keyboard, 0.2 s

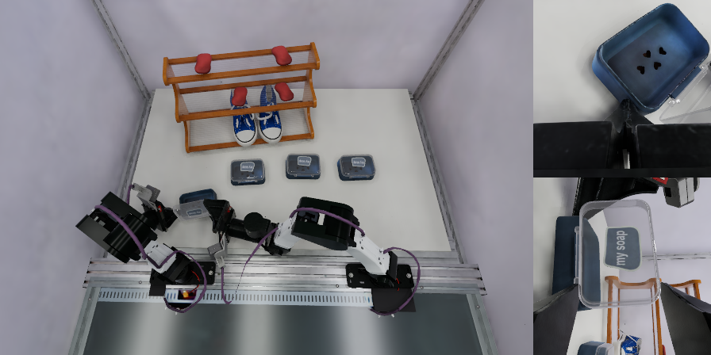R -194 877 346, -96 5 26, -2 -99 11, 85. L -311 933 364, 59 38 71, 80 -35 -48, 0. Camera 960, -1 88 47, 100 1 0

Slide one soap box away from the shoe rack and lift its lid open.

R> a2 f5 s3 i1 q1 l1 x15 L> a2 f2 s1
